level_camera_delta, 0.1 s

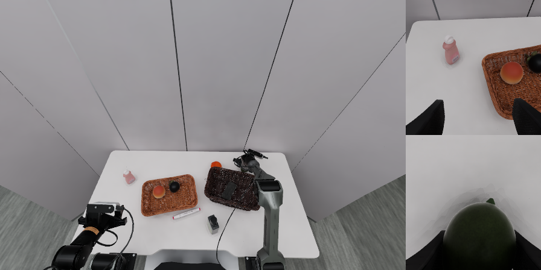R 277 970 578, 17 93 32, 88 0 -47, 54. L -355 719 238, 0 62 79, 100 2 -1, 64. Camera 1000, 0 75 66, 100 -1 0

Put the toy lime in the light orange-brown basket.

R495472501500500500460 L500500500500500500501
